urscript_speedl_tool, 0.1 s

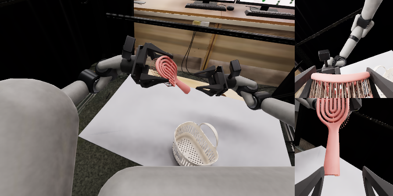R 190 351 428, -100 -6 -6, -3 -38 93, 55. L 57 242 354, 96 -8 -28, -21 49 -84, 71. Base. Camera 559, 0 72 69, 100 0 0

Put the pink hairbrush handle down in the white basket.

speedl(in_tool([0.013, 0.007, -0.039, 0.00, 0.00, 0.00]), a=5) # right
rq_move(98) # right
speedl(in_tool([0.040, 0.059, 0.110, -0.59, -0.49, 0.09]), a=5) # left
rq_move(166) # left
set_base([0.000, 0.000, 0.00])
